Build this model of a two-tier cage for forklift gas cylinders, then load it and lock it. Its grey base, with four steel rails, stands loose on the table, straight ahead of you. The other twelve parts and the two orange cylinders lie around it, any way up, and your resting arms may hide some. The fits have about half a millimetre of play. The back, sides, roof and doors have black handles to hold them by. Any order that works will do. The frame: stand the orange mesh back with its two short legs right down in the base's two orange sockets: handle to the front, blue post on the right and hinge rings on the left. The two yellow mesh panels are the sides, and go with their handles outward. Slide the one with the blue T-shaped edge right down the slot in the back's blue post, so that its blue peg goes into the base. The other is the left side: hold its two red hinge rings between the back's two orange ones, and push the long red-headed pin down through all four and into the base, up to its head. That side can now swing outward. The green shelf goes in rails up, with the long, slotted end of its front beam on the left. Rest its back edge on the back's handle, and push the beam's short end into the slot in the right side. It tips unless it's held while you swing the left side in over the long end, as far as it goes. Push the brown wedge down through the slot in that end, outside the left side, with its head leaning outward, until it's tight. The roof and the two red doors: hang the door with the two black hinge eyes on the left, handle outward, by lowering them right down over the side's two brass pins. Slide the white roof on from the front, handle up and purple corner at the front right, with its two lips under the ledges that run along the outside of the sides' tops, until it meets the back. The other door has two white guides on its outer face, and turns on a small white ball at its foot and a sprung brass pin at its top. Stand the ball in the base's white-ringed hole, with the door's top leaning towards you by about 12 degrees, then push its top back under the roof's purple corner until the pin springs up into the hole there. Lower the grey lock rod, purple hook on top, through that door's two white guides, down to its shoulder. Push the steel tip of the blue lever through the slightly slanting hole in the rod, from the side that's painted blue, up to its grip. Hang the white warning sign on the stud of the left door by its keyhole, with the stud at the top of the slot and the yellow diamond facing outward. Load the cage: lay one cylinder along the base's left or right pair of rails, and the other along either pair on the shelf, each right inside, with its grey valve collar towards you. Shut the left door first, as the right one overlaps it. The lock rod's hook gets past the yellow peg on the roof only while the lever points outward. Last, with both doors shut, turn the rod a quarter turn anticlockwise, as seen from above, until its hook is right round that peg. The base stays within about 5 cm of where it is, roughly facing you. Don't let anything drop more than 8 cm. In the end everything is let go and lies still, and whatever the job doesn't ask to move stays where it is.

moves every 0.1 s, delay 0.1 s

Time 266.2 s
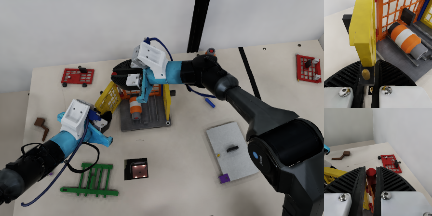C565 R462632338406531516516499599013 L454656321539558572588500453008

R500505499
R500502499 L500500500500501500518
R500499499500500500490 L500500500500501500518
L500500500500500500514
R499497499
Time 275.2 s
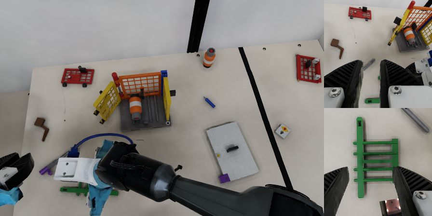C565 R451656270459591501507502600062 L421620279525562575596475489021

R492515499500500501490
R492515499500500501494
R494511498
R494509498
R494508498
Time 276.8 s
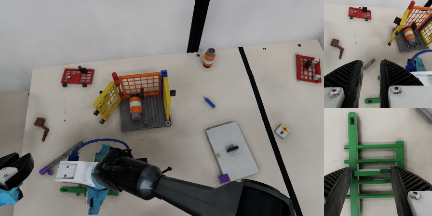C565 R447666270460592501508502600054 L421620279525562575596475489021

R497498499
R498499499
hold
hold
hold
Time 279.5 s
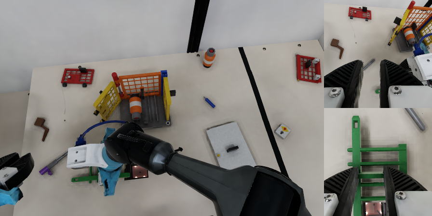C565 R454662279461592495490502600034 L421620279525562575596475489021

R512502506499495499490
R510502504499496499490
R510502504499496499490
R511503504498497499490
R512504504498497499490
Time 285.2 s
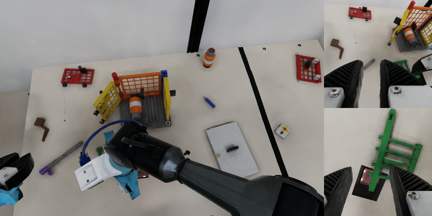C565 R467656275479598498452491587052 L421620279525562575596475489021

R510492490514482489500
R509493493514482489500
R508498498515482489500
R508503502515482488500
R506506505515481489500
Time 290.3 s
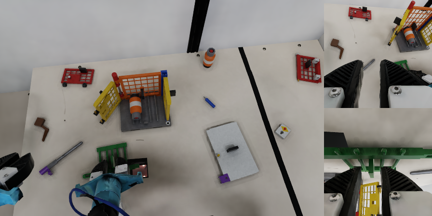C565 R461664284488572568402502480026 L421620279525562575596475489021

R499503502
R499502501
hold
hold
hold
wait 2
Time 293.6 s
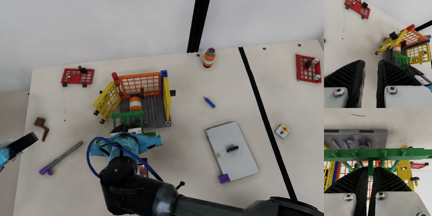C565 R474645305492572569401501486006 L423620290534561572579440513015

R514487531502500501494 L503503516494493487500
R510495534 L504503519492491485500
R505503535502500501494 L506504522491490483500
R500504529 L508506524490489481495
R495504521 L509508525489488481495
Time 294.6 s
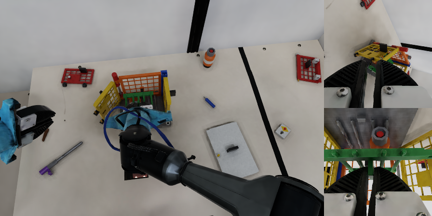C565 R480647321493572569401501489006 L429625306544561566536421549011

R495493504 L515513524486488482500
R496494503 L517515523486488483500
R497496502 L518516522486488483500
R498498501 L518517521486488484495
L517516519487489486495
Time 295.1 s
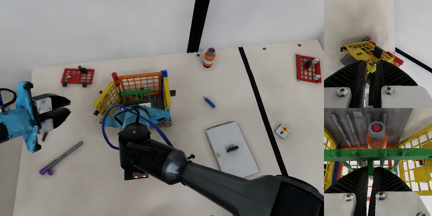C565 R479645322491570570401500487006 L435631315549562561507427568009

L513513515490491490500
L512511512491493492500
L510510510493494493500
L509509509494494494500
L508508507495495495500
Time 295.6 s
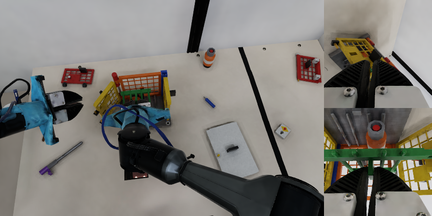C565 R479645322491570571401500487006 L440636321552563558489438578002

L507507506495496496500
L505505505497498497500
L505505505497498498496
L506505505497497498500
L507506505496497497500
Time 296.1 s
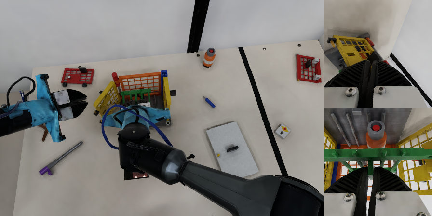C565 R479645322491570571401500487006 L442638323552563557482443580000

L505505503497498498500
L503503502
L502502501
L502501501
L502501501
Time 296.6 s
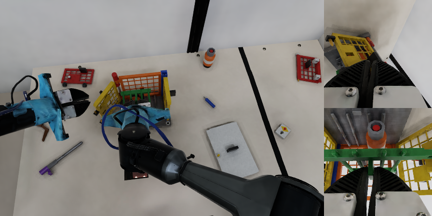C565 R479645322491570571401500487006 L443639324553564556479446581000

L502501501
L502501500
hold
hold
hold
hold
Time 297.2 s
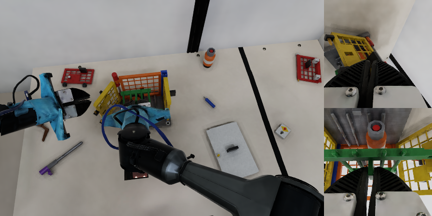C565 R479645322491570571401501487006 L443639324552564556479446581000

R501502501
R501503502
R502506504
R503508506
R504509507
R505510506
R504509504
R503507502
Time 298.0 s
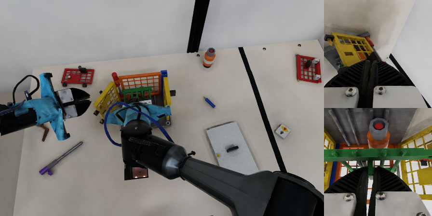C565 R479647325491570571401501487006 L443639324552564556479446581000

R502505500
R502504499
R503503499
R503502499
R505502499
R506500500
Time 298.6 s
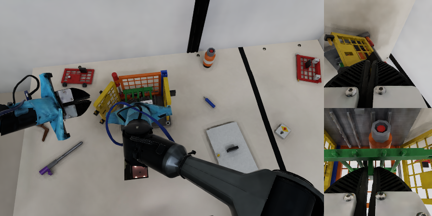C565 R480649325491570571401501487006 L443639324552564556479446581000

R507499500
R509499500
R509499500
R509499500
R507499500
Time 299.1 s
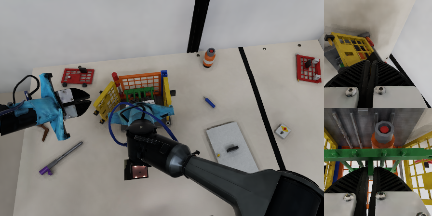C565 R481649325490570570401500485006 L443639324552564556479446581000

R507499501
R507499501
R507499501
R507499500
R508499500
R507499500
R507499501
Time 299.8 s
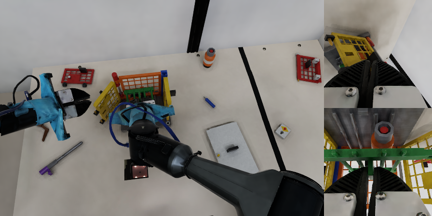C565 R481649325489570570401499485006 L443639324552564556479446581000

R506499501
R505500501
R503500501
hold
R497500499
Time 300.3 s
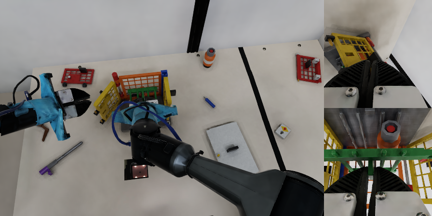C565 R483649326491570571401500487006 L443639324552564556479446581000

R497500499
R497499499
R498499500
R498500500
R498500500
R498499500
R498499500
R498500500
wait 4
L502500499
R498500499 L504500497
L508500494
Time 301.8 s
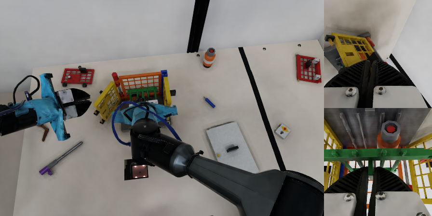C565 R483649326491570570401500487006 L444640324553564556479446582000

L512498492
L515496491
L518495491
L518495492
L517494493
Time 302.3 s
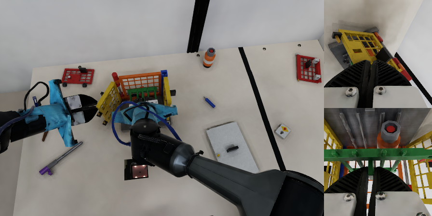C565 R483649326491570570401500487006 L449641320552565555480447582000

L515494495
L513494496
L512495497
L511495498
L510495499
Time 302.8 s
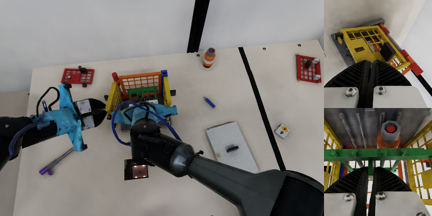C565 R483649326491570570401500487006 L455641317552565555480446582000

L511495498
L511495498
L510495499
L507495500
L507495500
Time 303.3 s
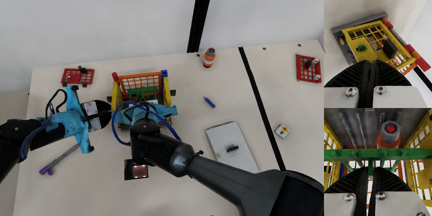C565 R483649326491570570401500487006 L460642316552565555480446582000

L508495500
L506495500
L505495500
L503495500
L502495500
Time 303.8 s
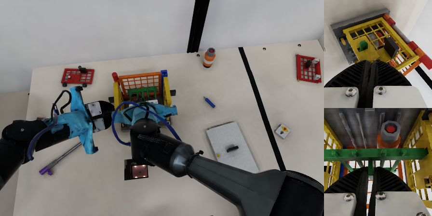C565 R483649326491570570401500487006 L462642316552565555480446582000

L502494501
L501494501
L501494501
L501494501
L501495501
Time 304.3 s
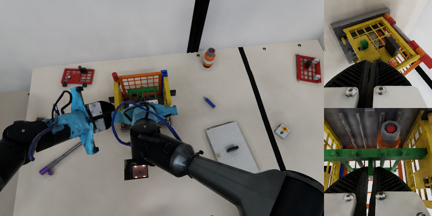C565 R483649326491570570401500487006 L462642316552565555480446582000

L501497501
L501498501
hold
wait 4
R500500500499500500514
R500500500499500500512
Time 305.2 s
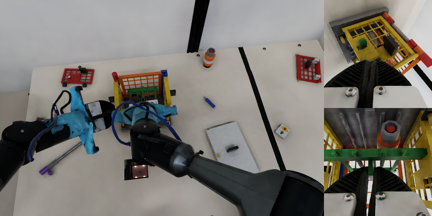C565 R483649326491570571401500487007 L462641316552565556479446582000

R500500500499500500509
R501502499
R501502498
R501502499
hold
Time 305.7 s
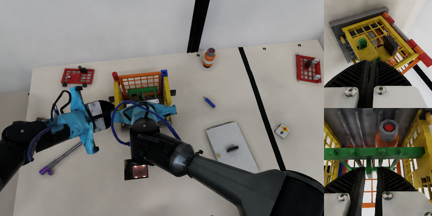C565 R483648326491571570401500487015 L462641316552564556479446582000

hold
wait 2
R500496497 L495497497
R500491493 L490495495
R503479487500501501500 L483493492500502502514
R507467482500502502500 L478493489500504504506
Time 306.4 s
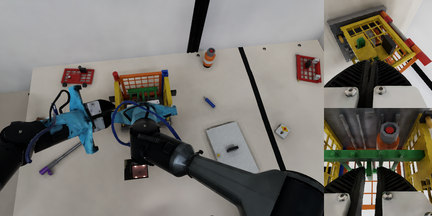C565 R483648325491571569401500487015 L461639316552563557479445581002

R514462477499506503500 L478500491499507508507
R520463476497509504500 L481506495499510511500
R522468477496510505500 L484508498499510511500
R526473477495511506500 L483512499499511512509
R529474476494513507500 L482517500498512514509
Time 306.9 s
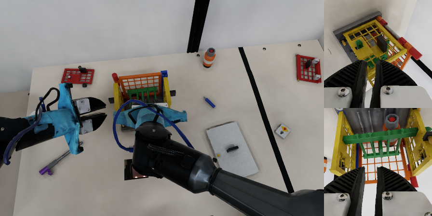C565 R490633316494573568400494498015 L456636314551568553495441580013

R529479477493513507500 L481519500498511514505
R533488480491515508500 L477521500497512516510
R535496483490517509500 L473522501496514518509
R537504487489520510500 L467523501496515520514
R538509491488521511500 L463524500495516521510
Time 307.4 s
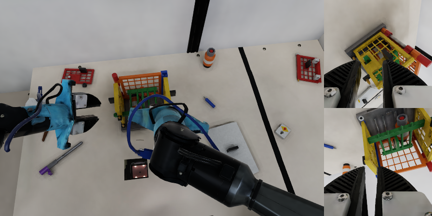C565 R501627309498580561402485517015 L450640315546577545519442579028

R536510492489521512500 L458525499494515522514
R533510492489520512500 L455525500494514522510
R530510490490520513500 L451524499493513522514
R529509489490521513500 L448523498492513523510
R526508488490521513500 L446520497491512522514
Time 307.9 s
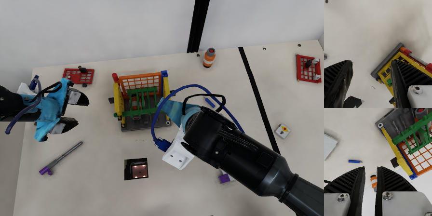C565 R514631306501588548414476546015 L436646317531589533550455574050

R523507488491520513500 L444518496490511522510
R516505490493514509500 L456515495492507517506
R515505490494514509500 L455514495492506516510
R515505490493515509500 L452513495491506517510
R514504491494514508500 L456511495492505515505
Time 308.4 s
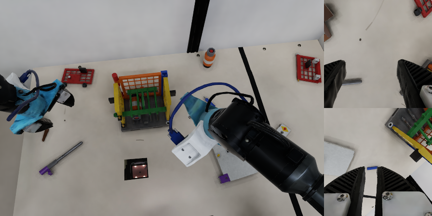C565 R522633302498592538431471566015 L421650317512596523569475568069

R513504490494515509500 L451510494491505517509
R514504488493516511500 L448509493490504518508
R511503489494514509500 L457508493491503514505
R510503489494515510500 L462507493492502512500
R511503487494517511500 L467506493493501510500
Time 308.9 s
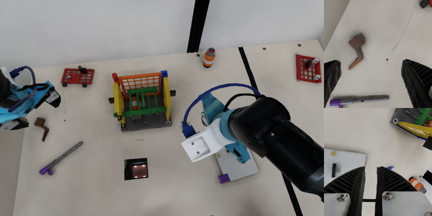C565 R527634299493595531449469580015 L406651317495599516578494563079

R513503486493520513500 L475506493494500507500
R511502486492521514500 L480507493495499505500
R509501487492521515500 L485507494496499503500
R508501486493521515500 L488507494497498502500
R507500486493521515500 L488506494497498502500
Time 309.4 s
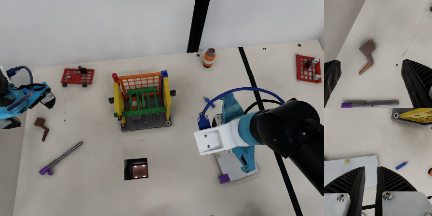C565 R531635295484595526477471593015 L402651317490599513579500561079

R505499487493521515500 L488506494497498502500
R504498489493521516500 L490506495497499502500
R503498489494520516500 L494505496
R502497490494520516500 L497503497
R501496490494520516500
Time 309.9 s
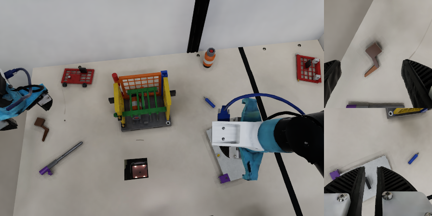C565 R534634291472593524510478597015 L399652316488599511578503562079

R501495492494521516500
R500495492494520516500
R500494494495520516500
R499493494495520517500
R499492496496520517500
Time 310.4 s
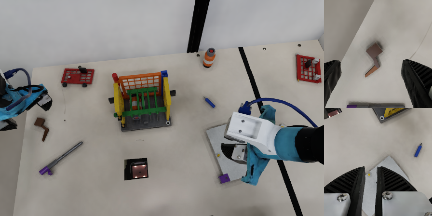C565 R535632289460587528540489591015 L399653316488599511578503562079

R499491497496520517500
R499491498496520517500
R499490499496520518500
R500489499497519518500
R500489500497519518500
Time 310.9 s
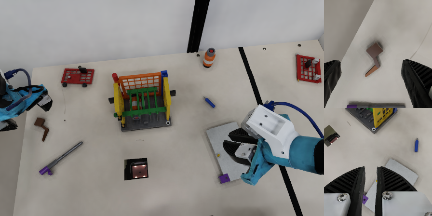C565 R535628289450578537564505577015 L399653316488599510578503562079

R500488501498518518500
R500488502498517517500
R499491501499513513500
R499492501499511512500
R500492501499511511500
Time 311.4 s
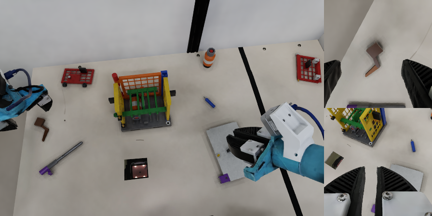C565 R536623291445568548577520560015 L399653316488599510578503562079

R501492502499511511500
R501493502500510510500
R501494501500508509500
R500496500500505506500
R499498500499503504500
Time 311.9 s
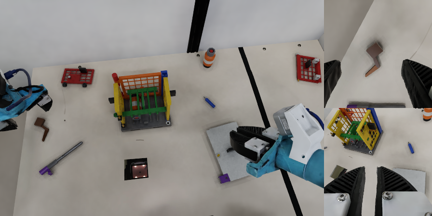C565 R538620292444562555582530549015 L399653316488599510578503562079

R498499499499502503500
R498499499
R498500499
R498500498
R498500499
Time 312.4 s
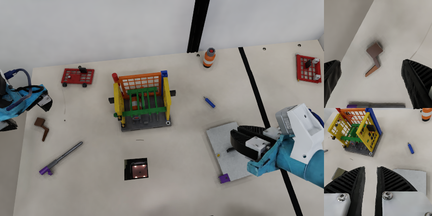C565 R537620292444561556582532548015 L399653316488599510578503562079

hold
hold
hold
L500504501499500500495
L499508502499499499495
